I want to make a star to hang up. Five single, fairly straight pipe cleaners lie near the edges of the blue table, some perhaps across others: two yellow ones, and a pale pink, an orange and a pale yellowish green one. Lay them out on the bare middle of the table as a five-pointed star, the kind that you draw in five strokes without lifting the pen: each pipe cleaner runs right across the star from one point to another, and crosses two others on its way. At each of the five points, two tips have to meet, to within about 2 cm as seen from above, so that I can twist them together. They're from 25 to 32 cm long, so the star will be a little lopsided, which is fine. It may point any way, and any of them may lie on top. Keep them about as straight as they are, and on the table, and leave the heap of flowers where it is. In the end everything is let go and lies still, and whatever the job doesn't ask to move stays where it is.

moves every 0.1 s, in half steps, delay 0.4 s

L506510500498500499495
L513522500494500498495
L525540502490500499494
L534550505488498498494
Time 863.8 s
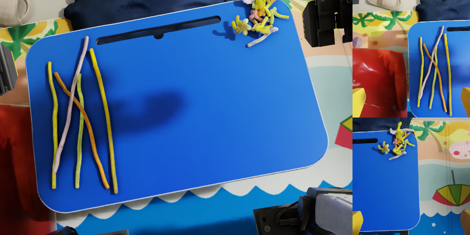C575 R561643328494589545599499516094 L428643311494586550599499514094

L537556504485496499494
L533554503485494499494
L532554504487492500494
L532558504487492500494
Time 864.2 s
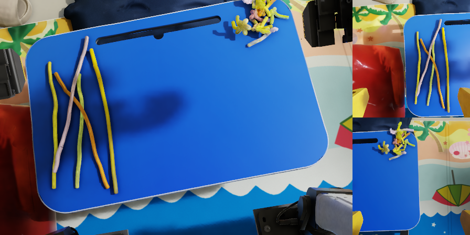C575 R561643328494589545599499516094 L431648311497589545599498512086

L532562504485492499494
L532562504484492499494
L534564507484492499494
L535564508484494499494
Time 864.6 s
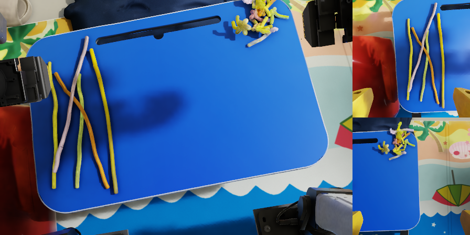C575 R561643328494589545599499516094 L438659311499593536599497511077

L535564508484494499494
L535564508484494499494
L536564506484494499494
L536564506484494499494
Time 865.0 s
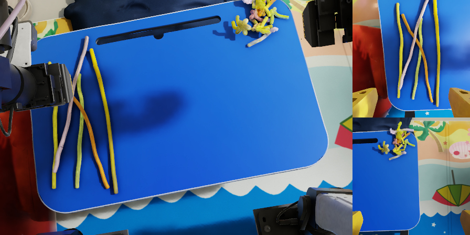C575 R561643328494589545599499516094 L445670311500596526599497512068

L536562506484494499494
L534558505485494499494
L526542504490494499494
L522536503492494499494
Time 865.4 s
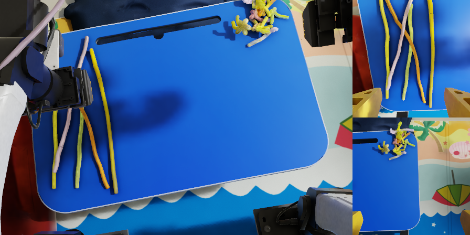C575 R561643328494589545599499516094 L452681311501599516599497513059

L522532505494496498494
L522532505492498497494
L520528503492498497494
L518524504494498498494
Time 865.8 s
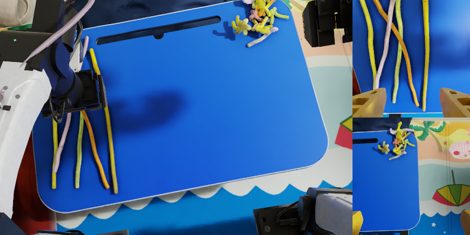C575 R561643328494589545599499516094 L456690311501600507599498515050

L514516503499498497494
L514514503499498497494
L514516503497498497494
L518518504497500497494
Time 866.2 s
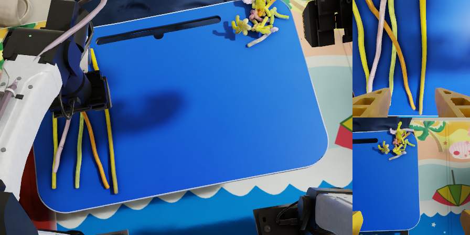C575 R561643328494589545599499516094 L458695311501600503599499515041

L518520502495500496494
L515514501
L510510501
L508506503
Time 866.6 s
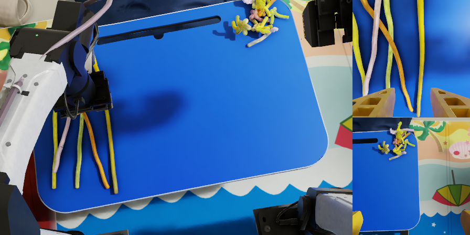C575 R561643328494589545599499516094 L460697311501600502599499516032

L508506503
L508506503
L506504500
L504502499
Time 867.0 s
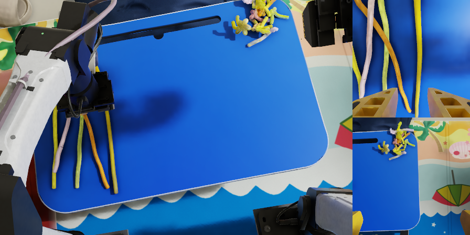C575 R561643328494589545599499516094 L461698311502600500599498516028

hold
hold
hold
hold
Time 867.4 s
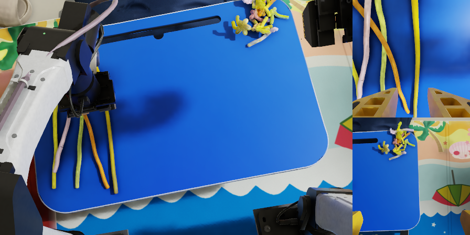C575 R561643328494589545599499516094 L461699311503600500599498516028

L502518501
L504536499
L506556496
L504564493
L504562493
L503556492
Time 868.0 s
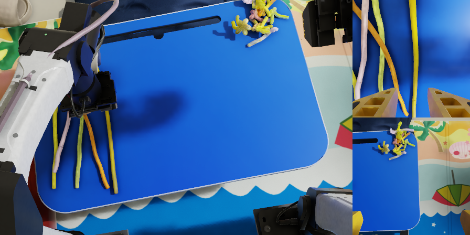C575 R561643328494589545599499516094 L462701312503600501599497516028

L501544496
L499534496
L499526497
L499522497
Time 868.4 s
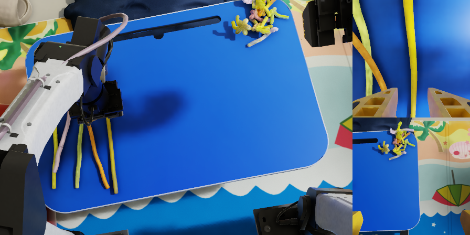C575 R561643328494589545599499516094 L463712312503600500599497516028

L498520499
L499518497
L499518497
L499516497
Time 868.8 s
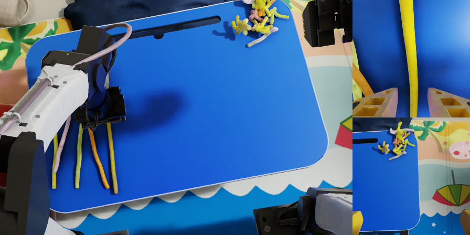C575 R561643328494589545599499516094 L463718311503600500599497516028

L499516497
L499518497
L499518497497498501495
L499518497497498501495
L499518496497498501494
L500514494497500501494
L498514493496500501494
L499514491496500501494
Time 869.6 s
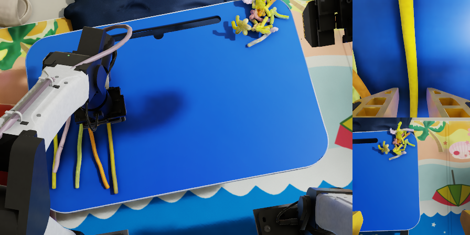C575 R561643328494589545599499516094 L463718312503600501599497517025

L499514491496500501494
L499514491496500501494
L499514489494500500495
L499514489494500500495
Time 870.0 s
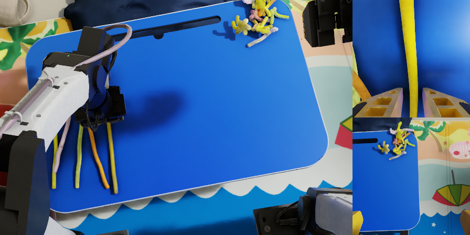C575 R561643328494589545599499516094 L463718312503600502598497517017

L499514489494500500495
L499514489494500500495
L501496498496500499500
L504478508501500498500
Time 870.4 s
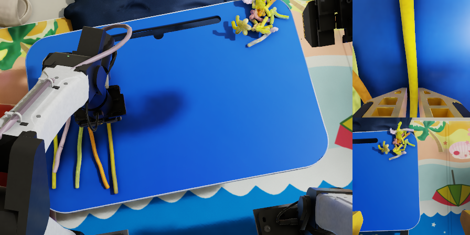C575 R561643328494589545599499516094 L463718312502600502598497517008

L504460508
L504442512503500499507
L518424510504500499500
L531410508506500500500
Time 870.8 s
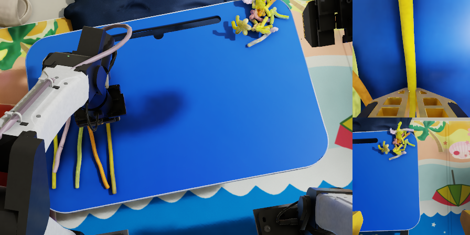C575 R561643328494589545599499516094 L463718312502600502598497517003

L527424513511500497500
L516446522514498496500
L504464520511498497500
L503468518509498499500
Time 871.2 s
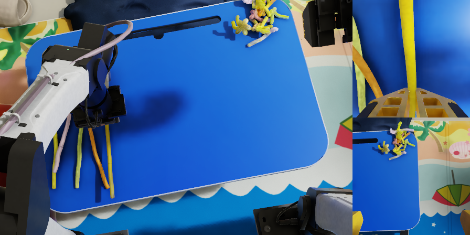C575 R561643328494589545599499516094 L464714309501600495599499517004

L503468518511498499500
L503470518511498499500
L502474513509500499500
L501482509507500498500
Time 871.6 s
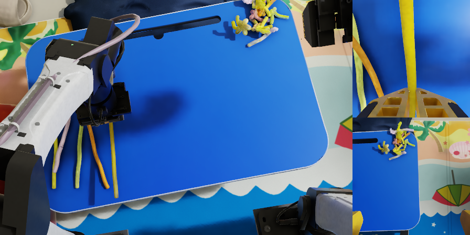C575 R561643328494589545599499516094 L466709309502600496599499517004

L501490504
L499498502
hold
hold
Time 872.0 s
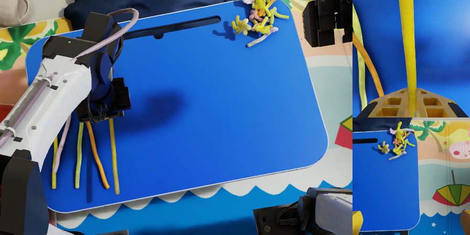C575 R561643328494589545599499516094 L467706311503600499598498517004

L508500501500508500500
L519500500500516500500
L538500500500530500500
L551502498499542502500
L558506496497550501500
L558512496495552503500
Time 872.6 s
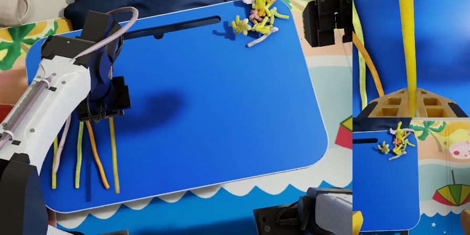C575 R561643328494589545599499516094 L468705311503600501599497516004

L556518496492552504500
L557520494492554504500
L559524492494552504500
L563528494494552504500
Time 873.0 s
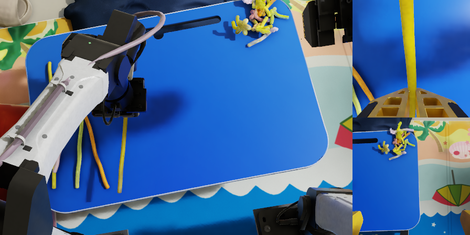C575 R561643328494589545599499516094 L477703312504600503600496496004

L566534492494550504500
L568538493494550504500
L567538495494548504500
L561536499497544503500
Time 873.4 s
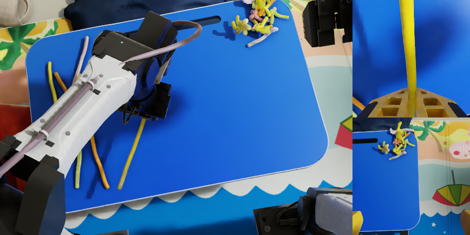C575 R561643328494589545599499516094 L487704311504600501595496469004

L548532501497536503500
L531538502497528503500
L520544504497520503500
L514546503497516503500
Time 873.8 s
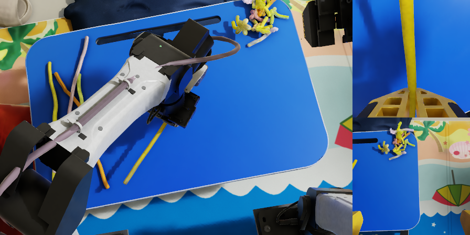C575 R561643328494589545599499516094 L499706309503600499585497447004

L508544501495514503500
L505538497494512504500
L499540496494508504500
L497542497496506505500
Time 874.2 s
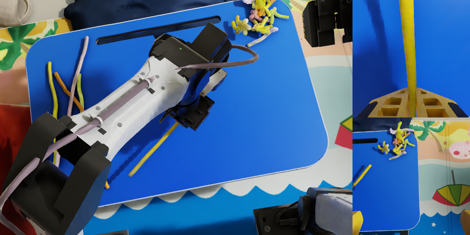C575 R561643328494589545599499516094 L504709310503600499577497436004

L493544496496504505500
L487550489494504506500
L484550484491504508500
L482548484489504509500
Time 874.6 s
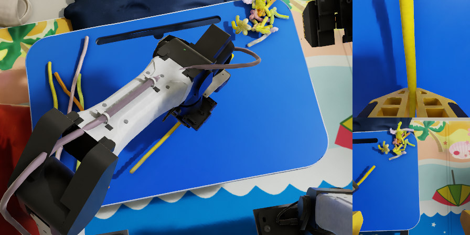C575 R561643328494589545599499516094 L506711311504600500575497434004

L484542484489504509500
L484540486491502508500
L484538486491502508500
L484538486491502508500
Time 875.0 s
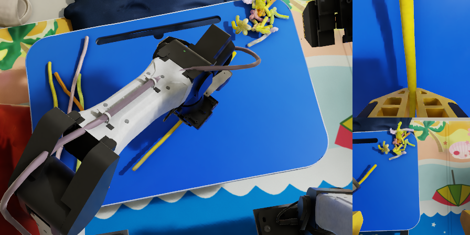C575 R561643328494589545599499516094 L507712312505600502574497433004

L485532487492502506500
L492520493496502505500
L497508497
hold
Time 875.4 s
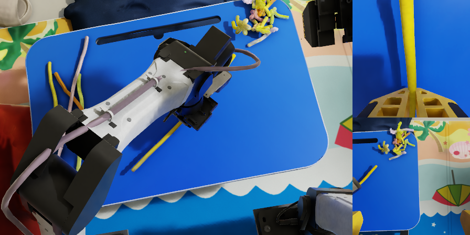C575 R561643328494589545599499516094 L506714311504600500574497433004

hold
hold
hold
hold
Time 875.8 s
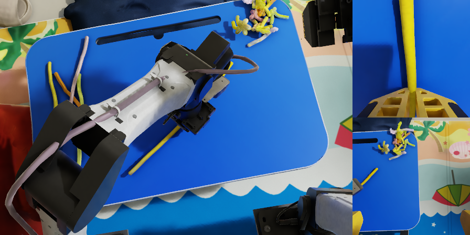C575 R561643328494589545599499516094 L505717309502600497573497432004

L500500500500500500520
L500500500500500500520
L500500500500500500510
hold
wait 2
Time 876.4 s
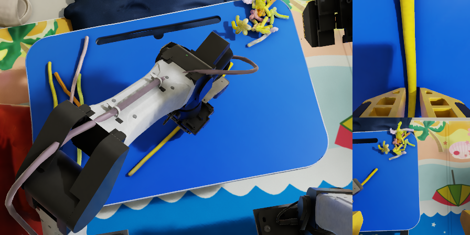C575 R561643328494589545599499516094 L505717309502600497573497432018

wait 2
L506488506501500498500
L512474515504500495500
L512444515504500495500
L512414515506500496500
L503422518508496494500
L491438520511492491500
L466448518511486493500
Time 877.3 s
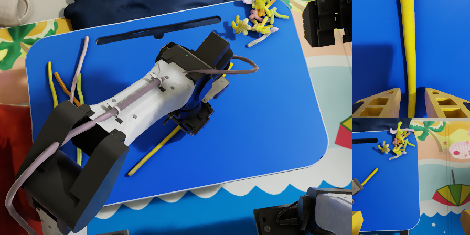C575 R561643328494589545599499516094 L505717309502600497573497432023

L442452515508480494500
L426458507506476496500
L422464501503476497500
L424466500503476497500
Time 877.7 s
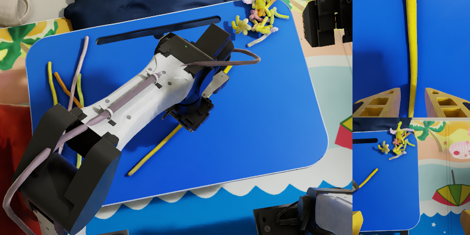C575 R561643328494589545599499516094 L504711310501600496574496433023

L424466500503476497500
L424466500503476497500
L424466500505476497500
L425468498504478499500
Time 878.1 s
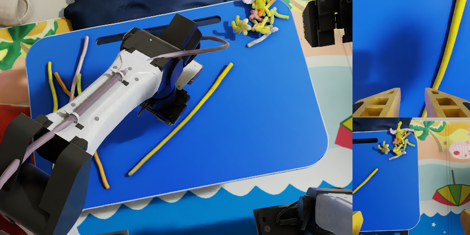C575 R561643328494589545599499516094 L492708312502600498582497443023

L425468498504478499500
L425470498503478499500
L425470498503480499500
L425470498504480499500
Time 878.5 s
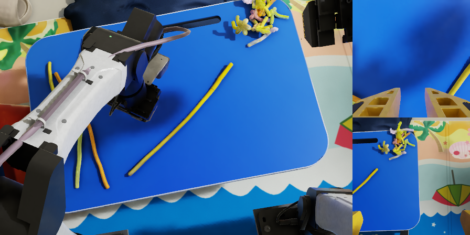C575 R561643328494589545599499516094 L479706312503600498589497455023

L425470496504480499500
L425470496504480499500
L430472496504482499500
L449474496504488499500
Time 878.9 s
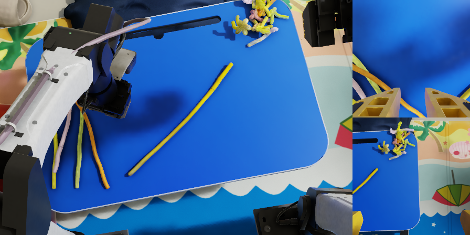C575 R561643328494589545599499516094 L466704313503600497595496468023

L460474495504490499500
L465474497504492499500
L465474499504490499500
L470472503506492500500
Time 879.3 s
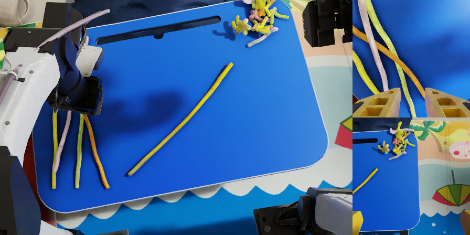C575 R561643328494589545599499516094 L454703313503600497598496480023

L475472504508494501500
L484472505508496501500
L485470506508496501500
L483470507508496501500
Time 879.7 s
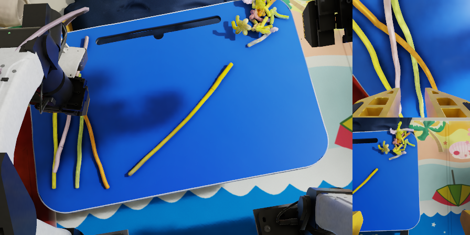C575 R561643328494589545599499516094 L448702312504600496599496486023

L478470508508494501500
L478468509508494501500
L484468509508496501500
L490468511510498501500
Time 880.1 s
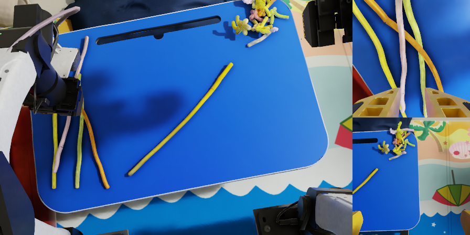C575 R561643328494589545599499516094 L446702312504600496599496488023

L493468515510500501500
L493468515510500501500
L493470515510498501500
L495470515510498501500
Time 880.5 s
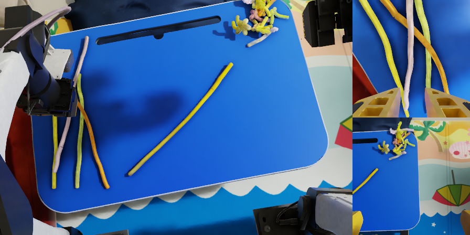C575 R561643328494589545599499516094 L443702311504600495599496491023

L496474511508498501500
L498480506506500500500
L499490504
hold
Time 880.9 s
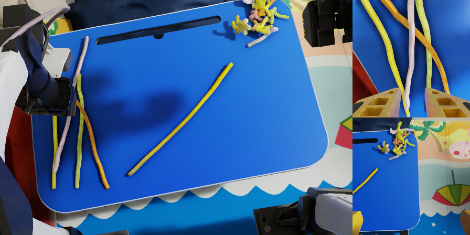C575 R561643328494589545599499516094 L443702312504600496599496491023

hold
hold
L501518498
L501536498
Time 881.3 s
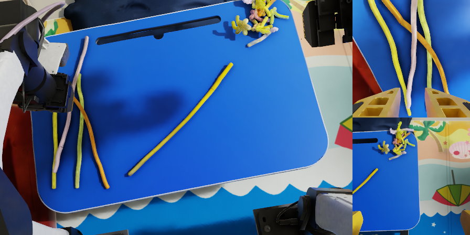C575 R561643328494589545599499516094 L442699313504600499600496491023

L500562494
L502584482494500500500
L502590475490500499500
L503590473488500498500
L504580474486500497500
L503572472485500499500
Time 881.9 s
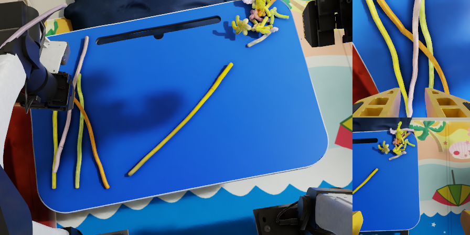C575 R561643328494589545599499516094 L442702315503600504600497490023

L504562476487500500500
L504558476488500498500
L504554474488500498500
L504552474486500497500
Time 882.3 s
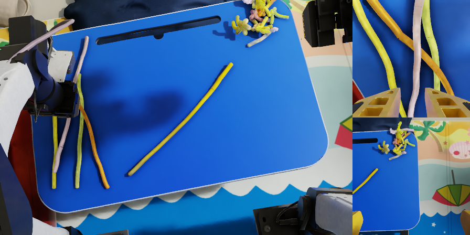C575 R561643328494589545599499516094 L442711315503600505600498490023

L504546474488500498500
L504540476488500498500
L504534474488500498500
L504532476488500498500
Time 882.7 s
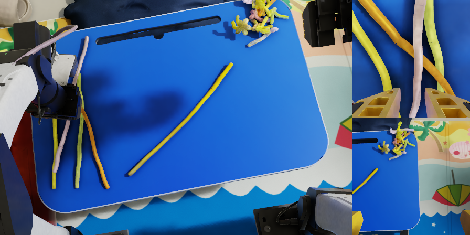C575 R561643328494589545599499516094 L442715315503600504600497490023

L502534475488500498495
L504534476488500498495
L503526480492500499494
L503518484494500500494
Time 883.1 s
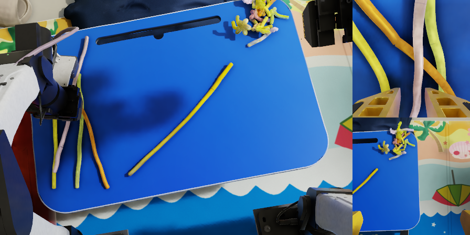C575 R561643328494589545599499516094 L442716315503600504600497490023

L503518484494500500494
L503518484494500500495
L503518484492500499495
L504518482492500499495
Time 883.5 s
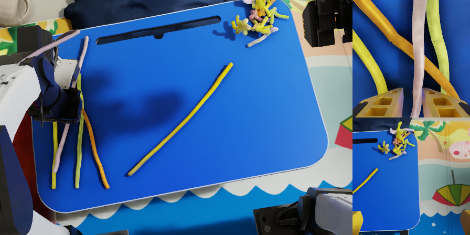C575 R561643328494589545599499516094 L442718314503600502600497491016

L503518484492500499495
L503518484492500499500
L503498492496500501500
L501480503498500499500
